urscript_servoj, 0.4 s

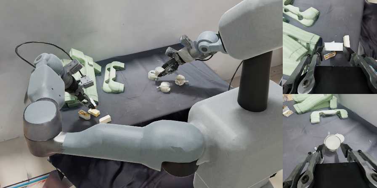R joints 33 40 -81 83 78 -24 -19, 665 -144 66, 50 52 -70, 77 -63 8, 50. L joints -32 -35 69 -70 -34 11 72, 585 257 80, 12 -48 -87, -99 -7 -10, 54. Camera -367 515 900, 69 -37 -62, -47 -88 0
servoj([0.5731, 0.7050, -1.4103, 1.4443, 1.3584, -0.4126, -0.3297]) # right
rq_move(130) # right
servoj([-0.5605, -0.6115, 1.1964, -1.2204, -0.5994, 0.2005, 1.2552]) # left
rq_move(118) # left

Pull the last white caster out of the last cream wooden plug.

servoj([0.5355, 0.7582, -1.4345, 1.1156, 1.3764, -0.4159, -0.5218]) # right
rq_move(238) # right
servoj([-0.4859, -0.5017, 1.2119, -1.1752, -0.6697, 0.2807, 1.1944]) # left
rq_move(220) # left
